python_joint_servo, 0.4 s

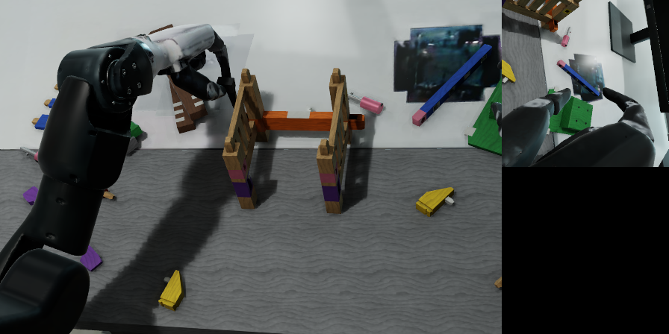R joints -17 -44 19 -19 -23 23 -6, 484 -252 183, 69 47 -55, 68 -14 72, 34, tips 2 86 173, 5 143 186, -7 91 119, -28 92 121, -46 95 119. L joints -50 4 -6 11 75 16 -57, 564 70 112, 4 -42 -91, 99 -10 9, 11, tips 14 109 162, 16 146 169, 22 103 108, 41 105 108, 58 110 105. Camera -27 -184 720, 58 25 -77, 16 -97 -19
right.servo_j([-0.297, -0.775, 0.329, -0.339, -0.403, 0.406, -0.106])
right.gripper.move(0.034)
right.move_thumb(0.002, 0.086, 0.173)
right.move_index(0.005, 0.143, 0.186)
right.move_middle(-0.007, 0.091, 0.119)
right.move_ring(-0.028, 0.092, 0.121)
right.move_little(-0.046, 0.095, 0.119)
left.servo_j([-0.866, 0.078, -0.104, 0.192, 1.305, 0.277, -1.003])
left.gripper.move(0.011)
left.move_thumb(0.014, 0.109, 0.162)
left.move_index(0.016, 0.146, 0.169)
left.move_middle(0.022, 0.103, 0.108)
left.move_ring(0.041, 0.105, 0.108)
left.move_little(0.058, 0.110, 0.105)

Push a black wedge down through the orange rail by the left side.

right.gripper.move(0.040)
left.servo_j([-0.901, -0.005, 0.044, 0.270, 1.392, 0.259, -1.022])
left.gripper.move(0.000)
left.move_thumb(0.014, 0.108, 0.162)
